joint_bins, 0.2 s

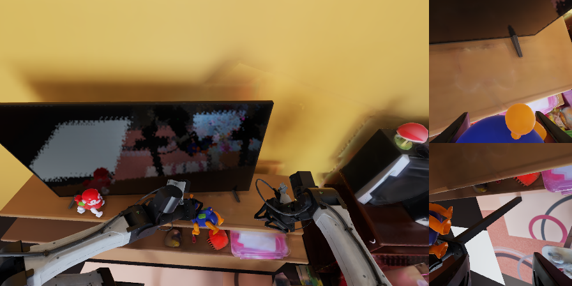R joints 4 72 65 -73 -35 23, 216 -198 199, 10 58 -81, -23 -78 -59, 49. L joints -45 73 47 -14 -3 -42, 269 47 170, 57 -51 -64, -21 -85 49, 51. Camera -57 -34 836, 70 3 -71, 6 -100 2

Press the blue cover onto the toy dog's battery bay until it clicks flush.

128 128 128 128 128 128 127 121 135 124 143 103 145 36
